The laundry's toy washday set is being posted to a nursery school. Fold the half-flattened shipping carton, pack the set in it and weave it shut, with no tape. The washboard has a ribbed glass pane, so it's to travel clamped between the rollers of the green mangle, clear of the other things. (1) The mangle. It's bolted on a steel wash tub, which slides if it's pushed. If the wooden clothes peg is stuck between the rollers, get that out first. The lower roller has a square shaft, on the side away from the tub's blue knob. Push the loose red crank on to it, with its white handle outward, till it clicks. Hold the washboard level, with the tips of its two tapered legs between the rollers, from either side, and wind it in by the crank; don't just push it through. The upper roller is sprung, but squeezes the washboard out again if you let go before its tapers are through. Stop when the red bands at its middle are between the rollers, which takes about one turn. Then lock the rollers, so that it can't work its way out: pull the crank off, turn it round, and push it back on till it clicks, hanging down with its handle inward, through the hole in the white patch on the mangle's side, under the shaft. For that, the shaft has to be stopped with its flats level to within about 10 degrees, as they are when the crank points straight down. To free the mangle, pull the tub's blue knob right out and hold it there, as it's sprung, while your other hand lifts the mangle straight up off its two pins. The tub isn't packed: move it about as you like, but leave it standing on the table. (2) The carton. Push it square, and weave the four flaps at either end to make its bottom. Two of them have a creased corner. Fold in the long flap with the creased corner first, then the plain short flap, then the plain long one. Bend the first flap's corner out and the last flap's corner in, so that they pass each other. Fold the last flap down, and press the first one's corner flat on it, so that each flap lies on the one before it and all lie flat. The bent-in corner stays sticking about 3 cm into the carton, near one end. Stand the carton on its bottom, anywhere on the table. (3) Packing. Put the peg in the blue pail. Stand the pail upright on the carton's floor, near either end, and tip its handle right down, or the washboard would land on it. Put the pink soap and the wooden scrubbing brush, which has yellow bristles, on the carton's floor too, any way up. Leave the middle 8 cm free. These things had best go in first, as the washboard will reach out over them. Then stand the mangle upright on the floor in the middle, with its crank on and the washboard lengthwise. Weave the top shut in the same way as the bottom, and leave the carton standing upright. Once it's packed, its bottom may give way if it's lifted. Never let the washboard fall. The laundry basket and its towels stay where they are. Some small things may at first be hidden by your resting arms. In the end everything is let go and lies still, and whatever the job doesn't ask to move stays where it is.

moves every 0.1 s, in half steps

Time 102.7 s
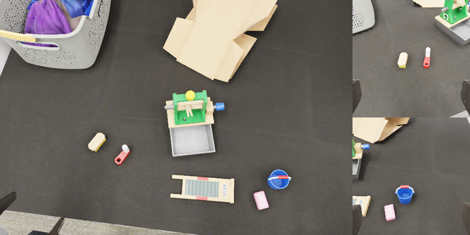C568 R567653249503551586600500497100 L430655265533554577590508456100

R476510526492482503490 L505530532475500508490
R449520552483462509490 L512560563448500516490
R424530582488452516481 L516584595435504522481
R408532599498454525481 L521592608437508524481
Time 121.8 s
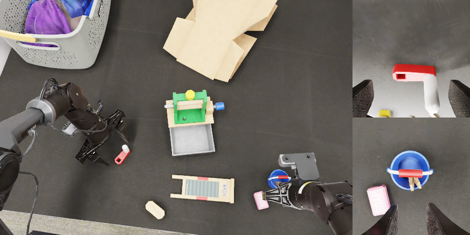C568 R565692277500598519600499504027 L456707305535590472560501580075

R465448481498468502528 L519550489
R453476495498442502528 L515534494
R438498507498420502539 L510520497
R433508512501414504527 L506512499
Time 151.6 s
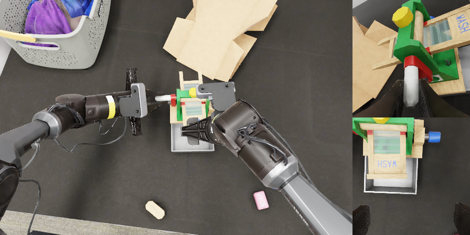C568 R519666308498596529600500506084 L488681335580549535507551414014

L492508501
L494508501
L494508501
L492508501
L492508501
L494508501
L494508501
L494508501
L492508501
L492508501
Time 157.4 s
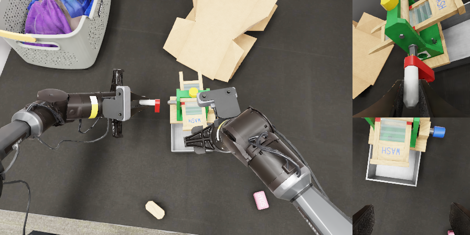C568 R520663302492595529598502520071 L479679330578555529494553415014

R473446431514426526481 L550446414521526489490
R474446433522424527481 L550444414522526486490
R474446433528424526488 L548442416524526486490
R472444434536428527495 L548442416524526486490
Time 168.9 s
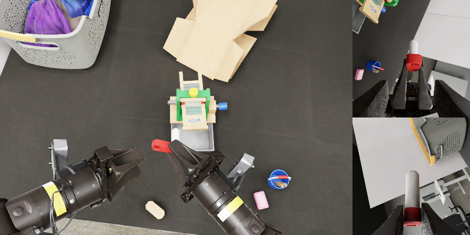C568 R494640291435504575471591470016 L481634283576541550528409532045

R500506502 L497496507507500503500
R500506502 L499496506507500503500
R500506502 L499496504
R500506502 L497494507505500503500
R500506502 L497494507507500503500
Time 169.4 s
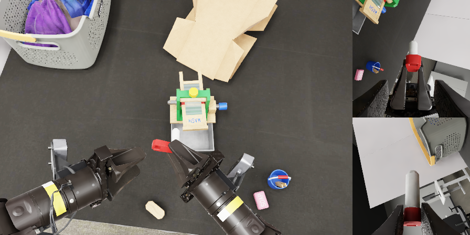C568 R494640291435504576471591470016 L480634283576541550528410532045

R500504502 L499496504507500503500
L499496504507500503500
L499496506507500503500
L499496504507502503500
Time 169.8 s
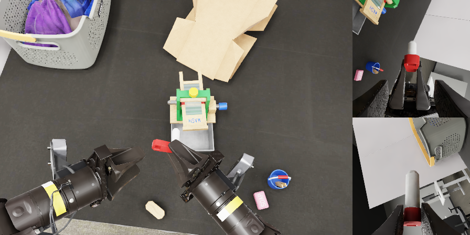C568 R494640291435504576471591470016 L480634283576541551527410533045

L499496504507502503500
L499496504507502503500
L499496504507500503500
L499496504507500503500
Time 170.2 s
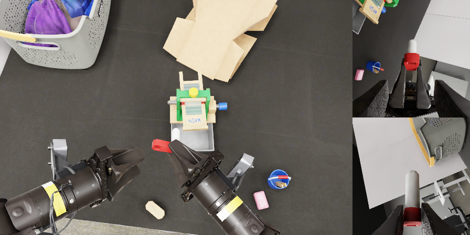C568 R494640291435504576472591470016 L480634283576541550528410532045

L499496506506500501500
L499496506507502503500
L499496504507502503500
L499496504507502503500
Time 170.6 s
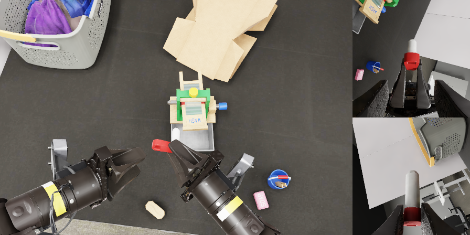C568 R494640291435504576472591470016 L481634283576541550528410532045

L499496506507500503500
L499496506507500503500
L499496506
L497496507507500503500
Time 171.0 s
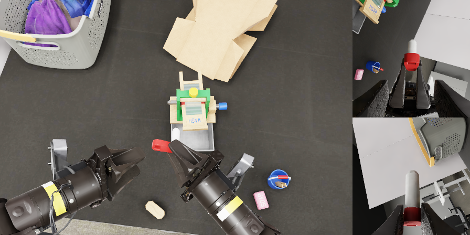C568 R494640291435504576472591470016 L480634283576541550528410533045

L497496507507500503500
L515506516507500503500
L526514526509500503500
L533516529508500501500
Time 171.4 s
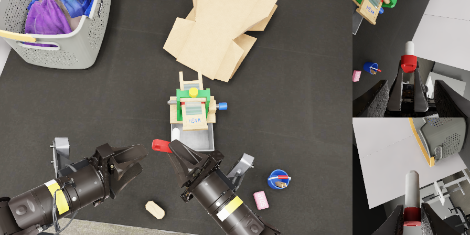C568 R494640291435504576472591470016 L482634285576540551526409532045

L533518527509500503500
L526518522507500503500
L523518519507500503500
L519512515507502503500
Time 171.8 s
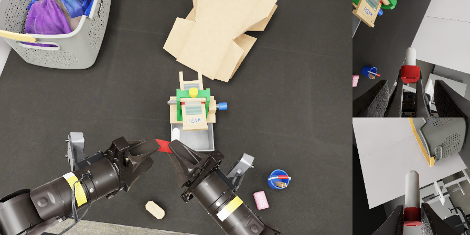C568 R494640291435504576472591470016 L486637288575540552526409532045

L519512515507502503500
L516512514507502505500
L516510514507502505500
L516508514507502503500
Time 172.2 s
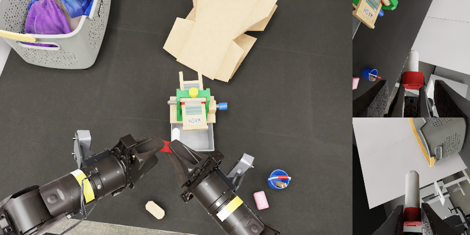C568 R494640291435504576472591470016 L488639289575541552527410533045

L514504512507502503500
L509498509508502501500
L507496507508502501500
L507496505506502501500
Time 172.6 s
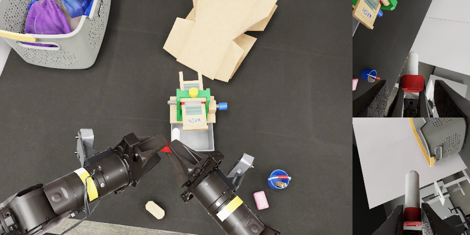C568 R494640291435504576472591470016 L489639290575541552527409532045

L505500505507504503500
L505500503507504503490
L505500505507504503490
L503500506507502503481
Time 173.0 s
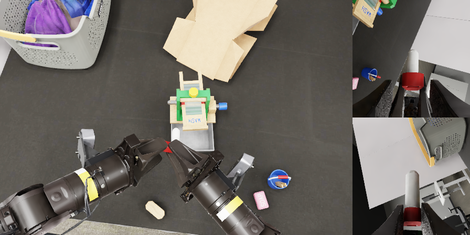C568 R494640291435504576472591470016 L490639290575541551528409532033

L503500508507502503482
L503500508507500503490
L503500508507500503500
L503500508
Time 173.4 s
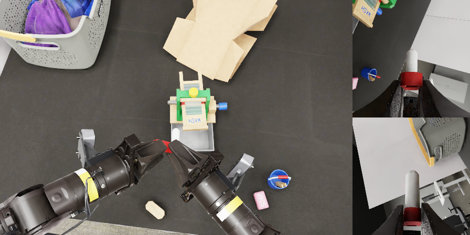C568 R494641291435505576472591470016 L490639290575541552527409532020

L503500508505502503500
L503500508505502503500
L503500506507502503490
L503500506507502503490
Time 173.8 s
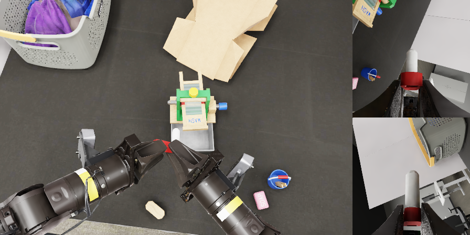C568 R494641291435504576472591470016 L490639290576541551527409532019

L503500508505500503486
L501500508507500503491
L501500508505500503491
L501500508505500503491
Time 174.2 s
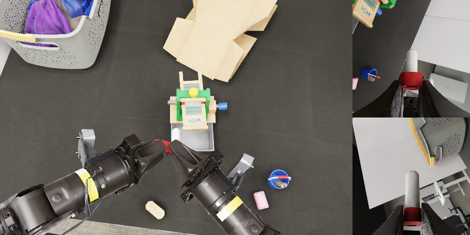C568 R494641291435504576472591470016 L490639290575541552527409531019

L501500508
L501500508
L501500508
L503500506
L503502506
L501500508
L501500508505500503490
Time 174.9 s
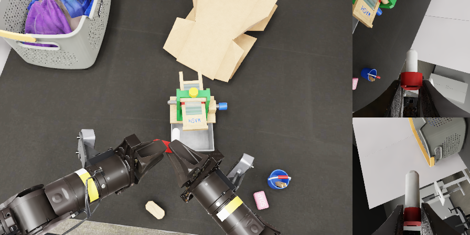C568 R494641291435504576472591470016 L490639290575541552527409531019

L501500508
L501500508
L501502508505502503490
L503500506
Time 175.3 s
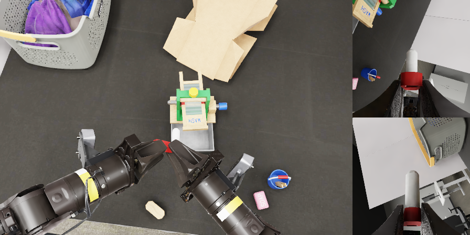C568 R494641291435504576472591470016 L490639290575541552527409531019

L503500506507502503490
L503500506507502503490
L501500508
L501500508
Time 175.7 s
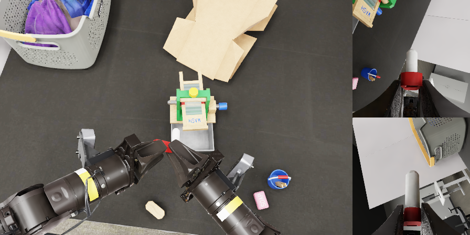C568 R494641291435504576472591470016 L490639290576541551528409531019

L501500508507500503490
L503500506507500503490
L503500506
L501500508
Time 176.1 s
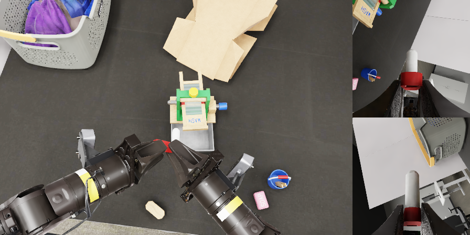C568 R494641291435504576472591470016 L490639290575541552528409531019

L501502508
L501500508
L503500506
L503500506
L503500506
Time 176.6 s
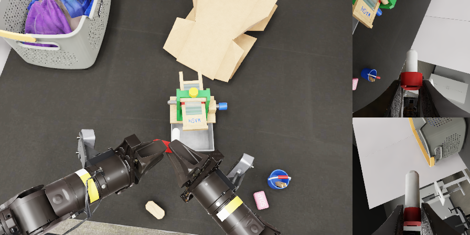C568 R494641291435504576472591470016 L490639290575541552528409531019

L501502508
L501500508
L503500506
L503500506
R500500500500500500525 L503500506
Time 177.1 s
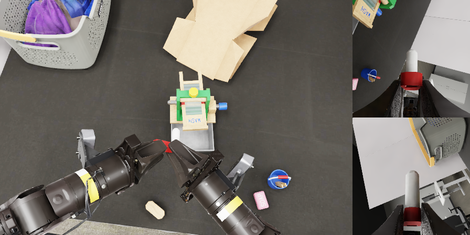C568 R494641291435504576472591470020 L490639290575541552527409531019

R500500500500500500525 L501500508
R500500500500498500516 L501500508
L503500506505502503490
L503500506507502503490
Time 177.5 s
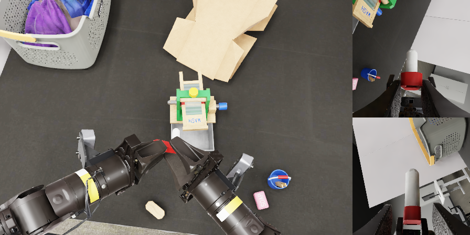C568 R494640291434504575472591470039 L490639290575541552527409532019

L503500506507502503490
L503500508507502503490
L503500508505502503490
L503500506507502503490
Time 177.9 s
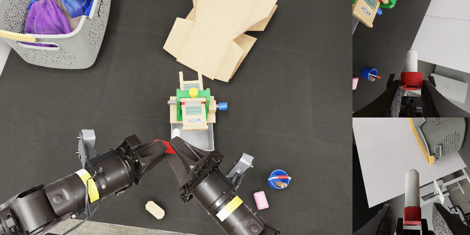C568 R494641291434504575472591470039 L490639289575541552528409532019

L501500508507502503490
L501500508
L501500508507502503490
R527502476 L501500508
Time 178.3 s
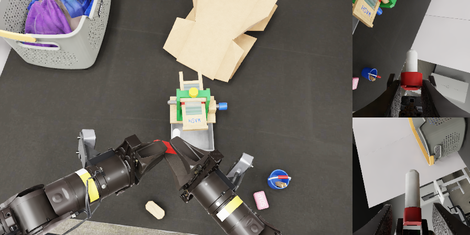C568 R494640291434504575472591470039 L490639289575541551528409531019

R553502449 L501500508507500503490
R562516480505508479490 L482496499505500503490
R556528522512516458490 L462492492503498506490
R546536562519514436481 L463512508516504526490
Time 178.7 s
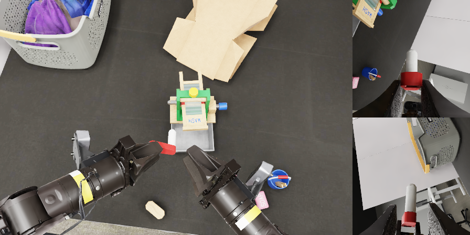C568 R504643290439509578483595475026 L487638289575541552529409531019

R542536579523510426481 L472536529525510545490
R537536585522504420485 L483550545536522561490
R533538586521498414489 L488554552539530569490
R533540586519494412493 L490556554539540571490
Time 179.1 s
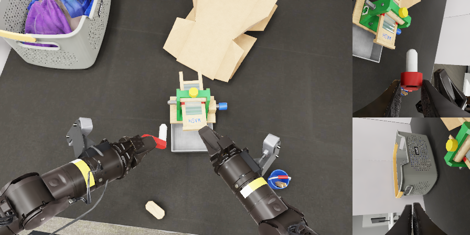C568 R511648304449525582525596487000 L484646295566555552558419512019

R534540588517490410500 L490558554537544569490
R533540586515484411500 L488558554535550568490
R533542586511480411500 L488558554530554564490
R533546582509476414500 L488558554527560561490
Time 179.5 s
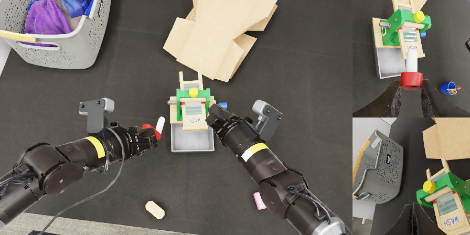C568 R517655318458542581568573498000 L482655303556569545582445481019

R532552580507472414500 L490558554525564555490
R529562570501468417500 L490558554524570549490
R526568563498464417500 L490558552523572543490
R519578546494458420500 L490558552524576535490
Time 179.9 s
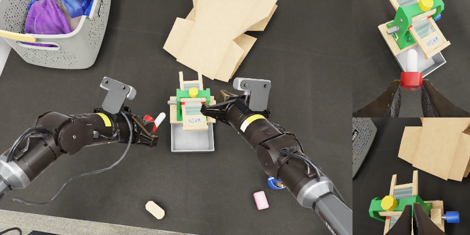C568 R522663329466556575591540511000 L481663311552578534581468450019

R515584534490454423500 L490558552523578529490
R510596527486462437500 L490558552524580523490
R510606527482468448500 L490558552523580517490
R507574517487480470500 L489558550526580508490
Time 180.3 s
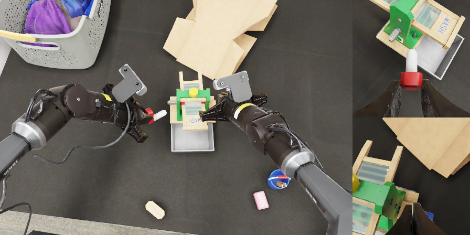C568 R525680335476574562595504532000 L479674321554582519550487415019

R503538510494490485500 L489558550527580502490
R501508504499496494500 L491556550532580495490
R497498505 L491556550535580489490
R497500505 L491556548525556490490
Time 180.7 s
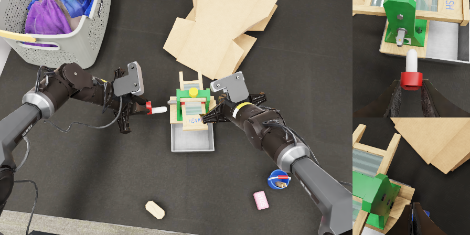C568 R526683335477576560593499536000 L477684330562578508511502401019

R496500503 L489556548513532494490
R496500503 L493536531504512497490
R496502503 L496518513500506498490
R496502503 L498504502
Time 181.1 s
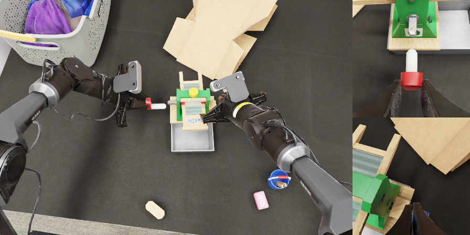C568 R526683335477576560593499536000 L477689335564577506503505400019

R496502503 L498502498
R496500503 L498502498
R496500503 L496504499
R496502501 L496504499
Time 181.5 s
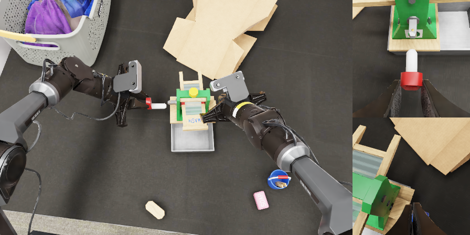C568 R526683335477576561593499536000 L477689335564577505503505400019

R496502501 L496504499
R496502501 L496504499
R496502501 L498504498
R496502501 L498504498
R496502501 L498504498
hold
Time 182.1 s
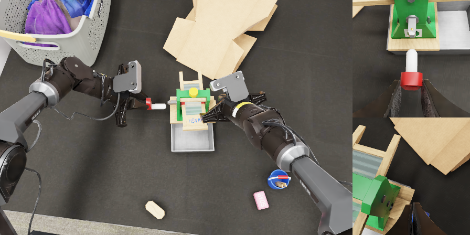C568 R526683335477576560593500535000 L477689335564577505502505400019

hold
hold
hold
hold
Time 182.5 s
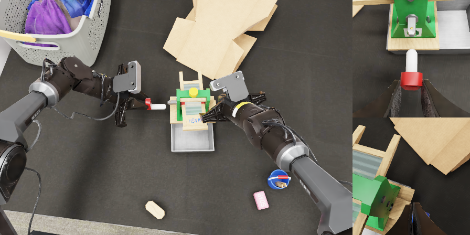C568 R526683336477576560594500535000 L476690335564576505502505400019

hold
hold
hold
R490508500 L512502502
R482514501500498502500 L523506503500496500490
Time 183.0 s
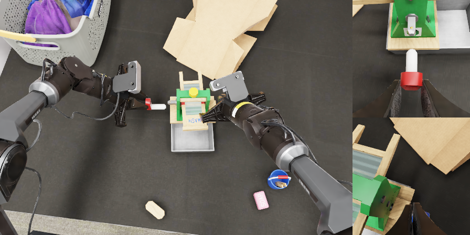C568 R525684335478577560594500535000 L477690335565576504501504400019

R480516499 L525508502
R478512501 L525506502
R478508501 L523504503
R478506501502498500500 L519502503
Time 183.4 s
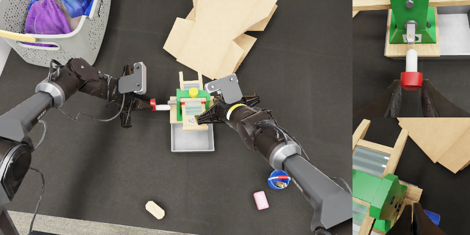C568 R522687335477577559593500536000 L480691335565576504502504400019

R484502502 L515500504
R484498502 L509500505
R482496503 L507500505
R482496501 L505500503
